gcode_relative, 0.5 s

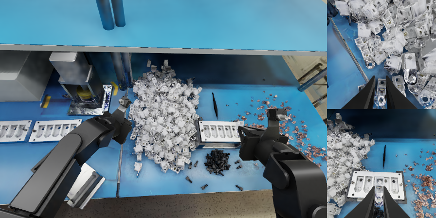R 584 -343 162, 80 -1 -60, -1 -100 0, 12. L 673 6 40, 52 -38 -77, -59 -81 0, 16. Camera 432 -68 553, 50 -10 -86, -7 -99 8

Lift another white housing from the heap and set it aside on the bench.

T1 G91 G1 X26.4 Y-33.9 Z-34.8 A0.1 B-1.4 C-1.1 S5.3
T2 G91 G1 X0.0 Y0.0 Z0.0 A0.0 B0.0 C0.0 S15.8
